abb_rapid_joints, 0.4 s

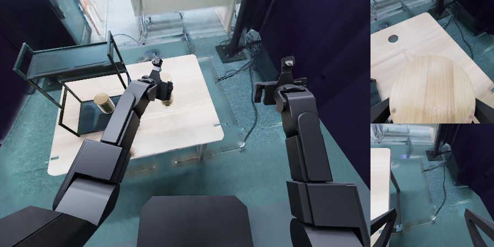R joints -6 9 -1 -97 0 0 48, 601 -272 268, 83 -11 -55, -3 -99 15, 99. L joints 21 -7 -15 74 14 -9 -44, 665 118 204, 69 -29 -66, -37 -93 2, 65. Torso joints 57. Base. Camera 218 25 715, 47 2 -88, -1 -100 -2
T_ROB_R: MoveAbsJ [-6.4,8.6,-0.9,-97.4,0.3,0.0,47.8], vmax, fine, tool0;
T_ROB_R: g_MoveTo 99.3;
T_ROB_L: MoveAbsJ [20.9,-7.3,-15.5,73.8,13.5,-9.2,-44.0], vmax, fine, tool0;
T_ROB_L: g_MoveTo 65.0;
Set_torso [57.3];
Set_base [0.0,0.0,0.0];

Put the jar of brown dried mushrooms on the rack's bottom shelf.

T_ROB_L: MoveAbsJ [14.8,-11.7,-10.2,88.8,16.6,-6.5,-52.7], vmax, fine, tool0;
T_ROB_L: g_MoveTo 24.0;
Set_base [0.0,0.1,0.0];
